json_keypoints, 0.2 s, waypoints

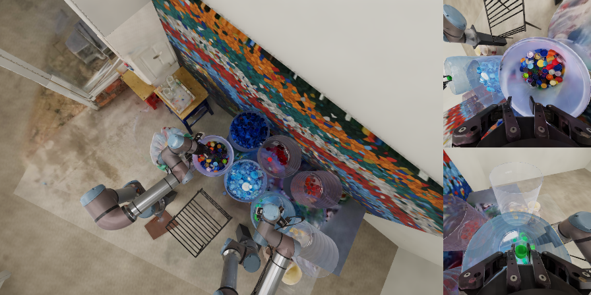R 336 -371 322, -14 -41 -90, -95 32 1, 28. L 519 148 309, 12 -59 -80, 39 76 -51, 44. Camera 476 56 1569, 8 4 -100, 43 -90 0
{"right": {"points": [353.1, -322.4, 430.1, 358.6, -378.8, 321.7, 312.8, -363.4, 322.0]}, "left": {"points": [505.0, 219.4, 404.9, 531.8, 172.8, 292.9, 506.5, 123.6, 325.8]}}

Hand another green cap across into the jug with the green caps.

{"right": {"points": [354.3, -318.6, 426.8, 372.3, -382.2, 319.9, 301.3, -358.8, 320.2]}, "left": {"points": [512.9, 208.0, 393.7, 543.7, 174.6, 278.0, 504.7, 127.9, 299.0]}}
